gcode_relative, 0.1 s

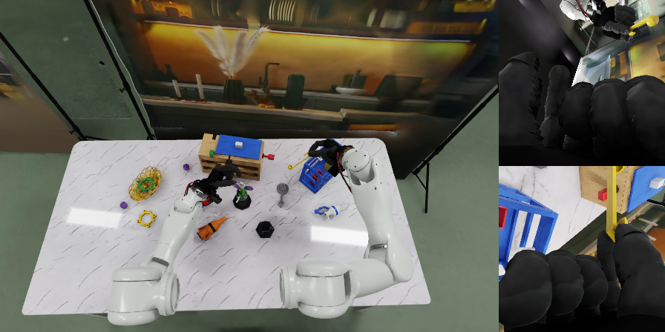R 526 -307 282, 25 95 -19, -66 31 68, 6, tips 8 -139 186, 9 -166 189, 10 -130 121, 20 -128 110, 29 -125 98. L 411 -19 303, -54 -71 44, 83 -52 18, 19, tips -39 143 181, -36 179 182, -16 137 116, -2 136 108, 9 134 100. Camera -108 -41 1298, 50 -2 -87, -4 -100 0

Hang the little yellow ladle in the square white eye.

T1 G91 G1 X5.7 Y-11.1 Z-0.1 A-5.8 B-1.4 C-0.4 S0.0
T2 G91 G1 X0.0 Y0.0 Z0.0 A0.0 B0.0 C0.0 S23.0
